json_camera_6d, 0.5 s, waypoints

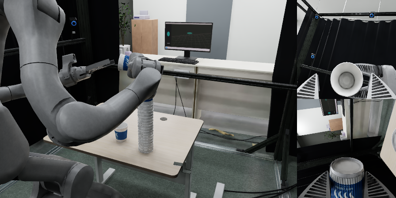R -73 -159 1076, -21 -19 96, -15 97 16, 66. L -180 -170 1085, 95 -31 -8, -5 12 -99, 97. Camera 682, -1 -93 -36
{"right": {"position": [-0.073, -0.159, 1.076], "rotation": [0.967, 0.112, 0.231, -0.151, 0.975, 0.163], "gripper": 0.066}, "left": {"position": [-0.180, -0.170, 1.085], "rotation": [-0.319, -0.942, -0.103, -0.047, 0.125, -0.991], "gripper": 0.097}}

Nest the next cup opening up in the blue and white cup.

{"right": {"position": [-0.072, -0.157, 1.077], "rotation": [0.928, 0.278, 0.246, -0.313, 0.943, 0.115], "gripper": 0.065}, "left": {"position": [-0.180, -0.170, 1.084], "rotation": [-0.323, -0.941, -0.102, -0.048, 0.124, -0.991], "gripper": 0.098}}
